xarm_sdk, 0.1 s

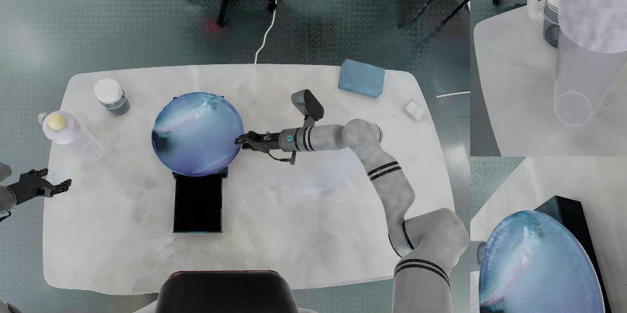R 419 -78 98, 19 69 -70, -19 -68 -71, 26. L 322 410 90, 50 -24 -83, -41 -91 2, 64. Camera 150 0 853, 29 -7 -95, -1 -100 7
right.set_servo_cartesian([419.4, -78.0, 98.3, -134.7, 0.1, -15.3])
right.set_gripper_position(345)
left.set_servo_cartesian([322.3, 409.6, 90.1, 178.8, -34.0, -23.5])
left.set_gripper_position(850)

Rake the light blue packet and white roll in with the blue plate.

right.set_servo_cartesian([419.9, -74.0, 93.6, -134.9, -0.2, -15.2])
right.set_gripper_position(336)
